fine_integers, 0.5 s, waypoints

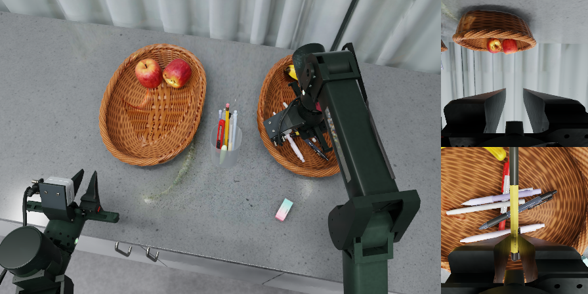R 484 -137 88, 8 -7 -99, -90 -44 -4, 9. L 284 292 159, 98 -1 -19, 0 100 -1, 24. Camera 93 10 775, 42 5 -90, 14 -99 1
48447,-13660,8820,26538,-16503,1625,851,28356,29243,15883,-33,17646,-101,2444

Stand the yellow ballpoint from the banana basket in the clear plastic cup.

48447,-13660,12620,26661,-18324,1449,0,28358,29237,15860,-39,17658,-104,2510
